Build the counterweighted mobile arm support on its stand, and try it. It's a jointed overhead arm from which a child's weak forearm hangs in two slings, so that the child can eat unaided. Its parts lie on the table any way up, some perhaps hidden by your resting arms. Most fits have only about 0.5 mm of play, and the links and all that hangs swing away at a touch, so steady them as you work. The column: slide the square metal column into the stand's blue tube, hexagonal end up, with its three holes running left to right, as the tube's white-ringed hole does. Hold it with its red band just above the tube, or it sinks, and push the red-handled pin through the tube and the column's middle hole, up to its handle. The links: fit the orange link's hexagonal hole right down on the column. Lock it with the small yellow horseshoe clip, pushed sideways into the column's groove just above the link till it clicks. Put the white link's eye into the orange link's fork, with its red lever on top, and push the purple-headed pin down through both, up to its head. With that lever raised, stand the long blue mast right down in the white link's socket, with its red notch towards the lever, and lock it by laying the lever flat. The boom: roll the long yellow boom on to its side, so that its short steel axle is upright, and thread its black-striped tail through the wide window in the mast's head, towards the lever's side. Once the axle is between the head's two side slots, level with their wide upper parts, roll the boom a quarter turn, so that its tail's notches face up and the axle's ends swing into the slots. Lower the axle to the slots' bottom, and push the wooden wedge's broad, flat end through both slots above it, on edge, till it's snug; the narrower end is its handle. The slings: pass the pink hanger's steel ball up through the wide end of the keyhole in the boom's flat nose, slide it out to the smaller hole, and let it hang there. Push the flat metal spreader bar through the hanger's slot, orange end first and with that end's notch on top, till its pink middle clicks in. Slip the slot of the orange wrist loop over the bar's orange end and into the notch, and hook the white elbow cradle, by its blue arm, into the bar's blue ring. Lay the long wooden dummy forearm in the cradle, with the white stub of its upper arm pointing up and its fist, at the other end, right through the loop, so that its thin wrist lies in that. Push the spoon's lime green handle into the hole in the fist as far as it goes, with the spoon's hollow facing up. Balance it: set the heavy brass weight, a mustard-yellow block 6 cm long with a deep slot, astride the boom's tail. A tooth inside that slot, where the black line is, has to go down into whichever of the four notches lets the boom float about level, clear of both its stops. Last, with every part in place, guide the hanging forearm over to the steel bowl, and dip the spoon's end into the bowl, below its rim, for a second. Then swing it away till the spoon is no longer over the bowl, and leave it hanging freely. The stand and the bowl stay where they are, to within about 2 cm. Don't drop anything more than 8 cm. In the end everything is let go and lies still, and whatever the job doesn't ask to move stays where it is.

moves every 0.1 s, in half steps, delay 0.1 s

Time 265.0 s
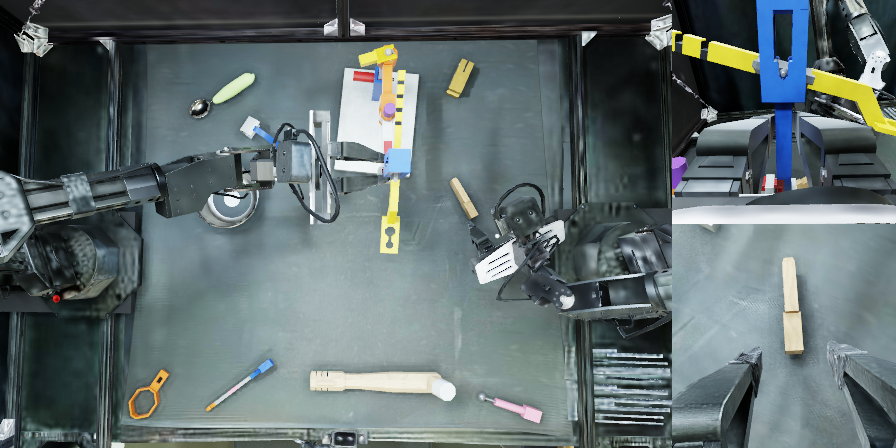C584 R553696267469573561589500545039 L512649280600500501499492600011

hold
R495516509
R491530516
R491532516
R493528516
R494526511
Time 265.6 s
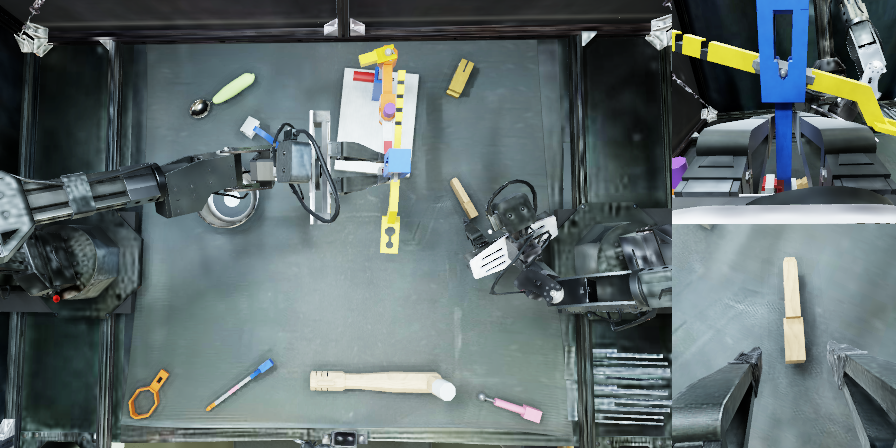C584 R551701269469573561589499546039 L512649280600500501499492600011

R496524510
R497518510
R498512507500502500500
R498512507
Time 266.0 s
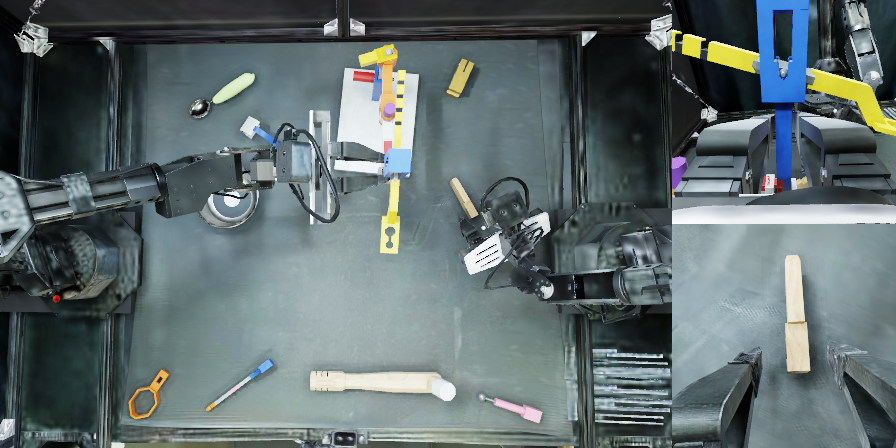C584 R551705271469573561589499546039 L512649280600500501499492600011

R498514507
R497514508
R498510505
R500504504
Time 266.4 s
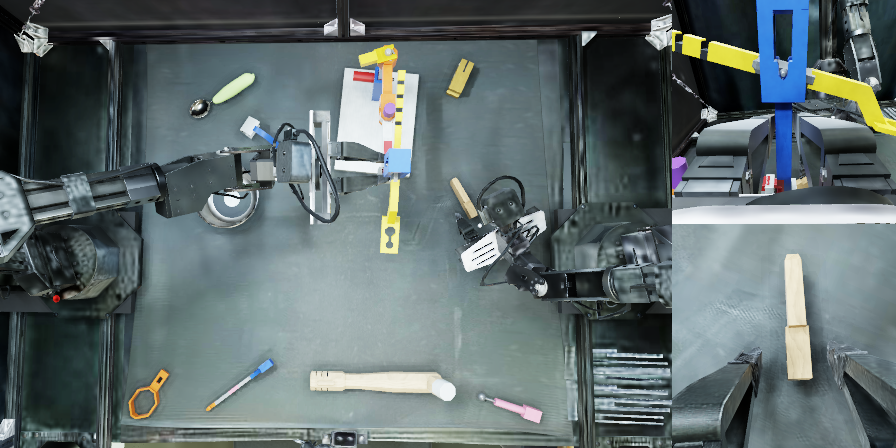C584 R550707272469573561589499546039 L512649280600500501499492600011

R501502502
hold
hold
hold
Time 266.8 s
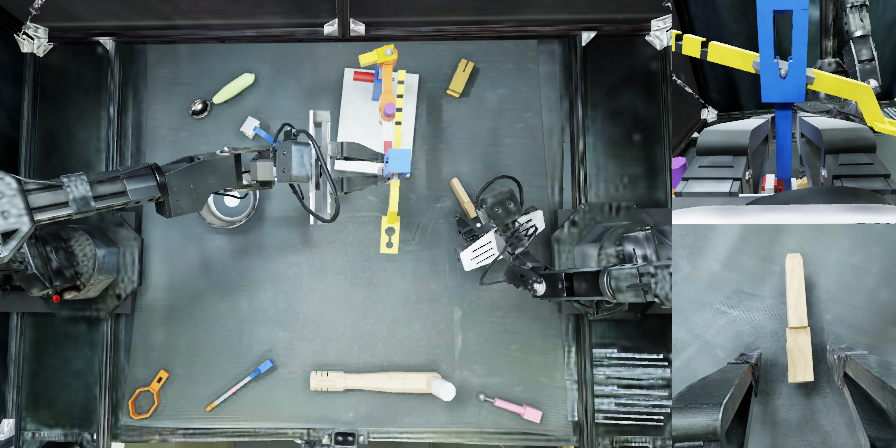C584 R550707272469573561589499546039 L512649280600500501499492600011

hold
hold
hold
hold
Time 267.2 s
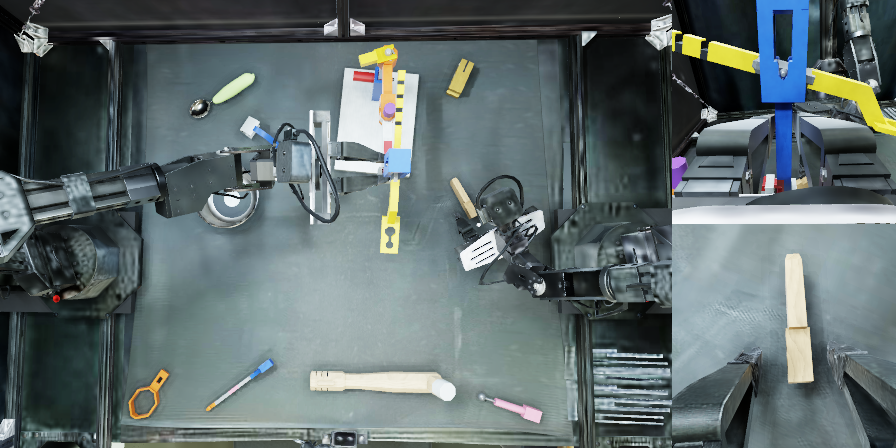C584 R550707272469573561589499546039 L512649280600500501499492600011

R500498500498502501461
R500500500500502500461
R500498500500500500475
R499498498500500500487
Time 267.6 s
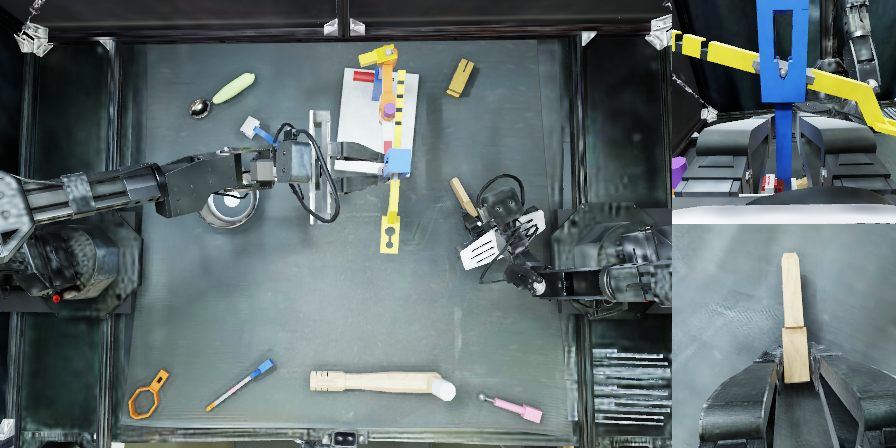C584 R550708272470573561590499545013 L512649280600500501499492600011

R500498500500500500487
R497498499500498500487
hold
hold
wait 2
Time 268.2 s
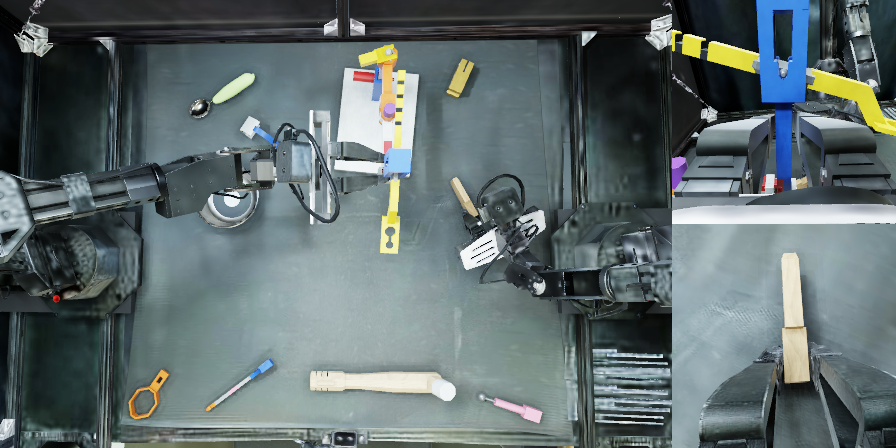C584 R550708272470573561590499544013 L512649280600500501499492600011

hold
hold
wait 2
R500482500
R500464500
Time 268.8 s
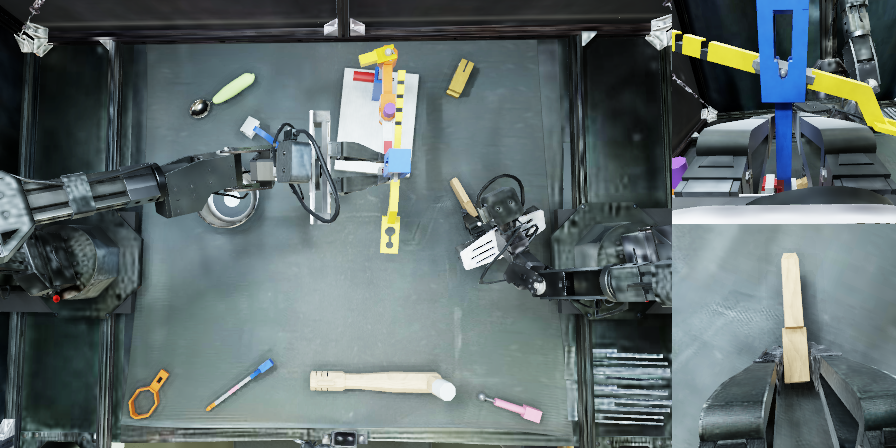C584 R550707272470573561589499545013 L512649280600500501499492600011

R499452503
R499450503500504500490
R499454509497504493490
R501458513494504485490
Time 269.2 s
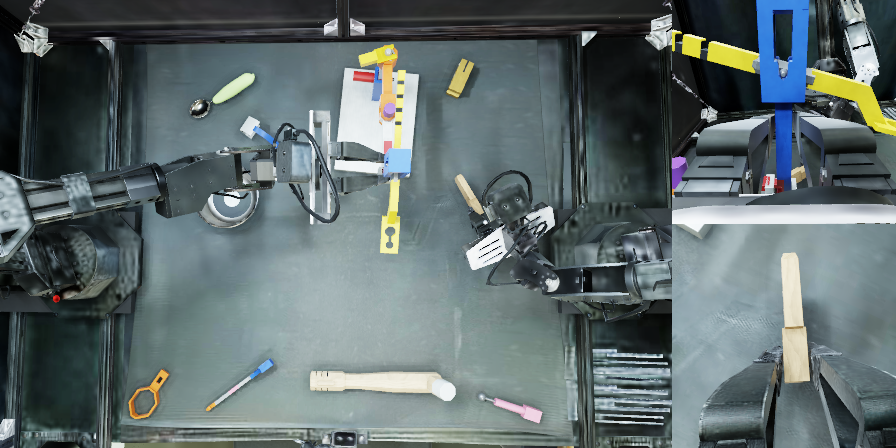C584 R551700273471574561588496547013 L512649280600500501499492600011

R502462516488502481490
R502464516485498478490
R498462512481492480490
R494460507478488483490
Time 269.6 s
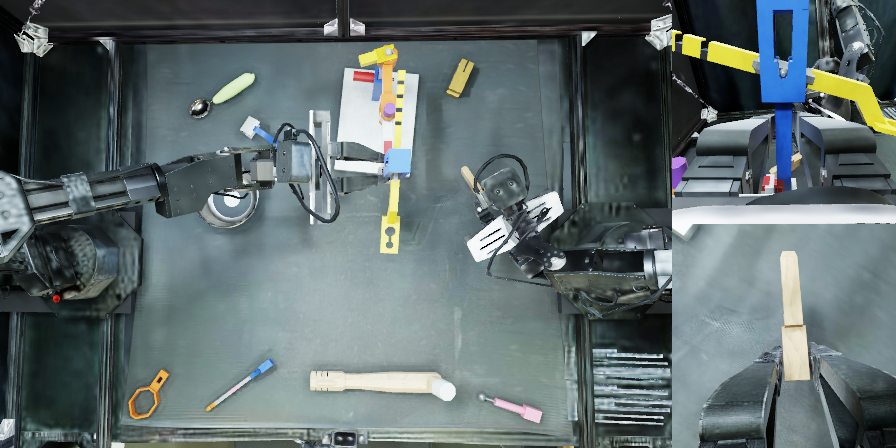C584 R553694276481581556585485550013 L512649280600500501499492600011

R488456503476484488490
R480450499474480493490
R473444496474474500490
R468438495474472506490
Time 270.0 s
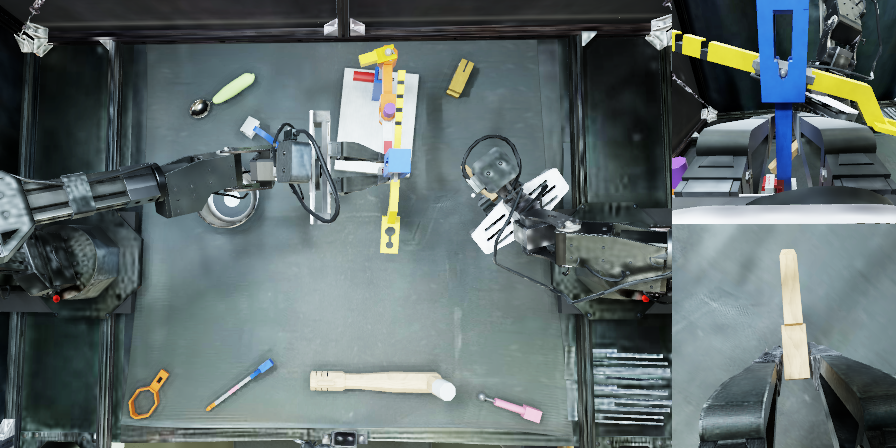C584 R554687276485590541575483564013 L512649280600500501499492600011

R464430495479468513490
R460424497481466518490
R456420498487464522490
R457418500491464525490
